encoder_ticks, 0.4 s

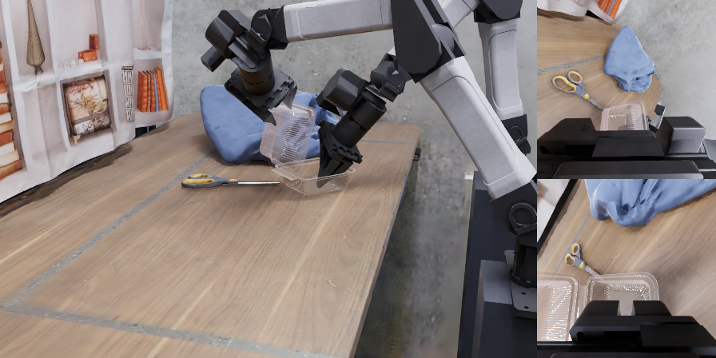R joints 26 101 53 -8 21 73, 375 -96 16, 63 -10 -77, -65 -61 -45, 0. L joints -17 127 118 -45 49 -4, 442 -23 170, 15 -84 -53, -57 -51 65, 40. Camera 139 1160 419, 26 -92 -30, -96 -27 -1
2341,3194,2647,1956,2292,2879,0,1853,3495,3392,1536,2608,2006,40

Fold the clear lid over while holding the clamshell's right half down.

2342,3201,2641,1940,2294,2879,0,1838,3500,3409,1513,2562,2034,40
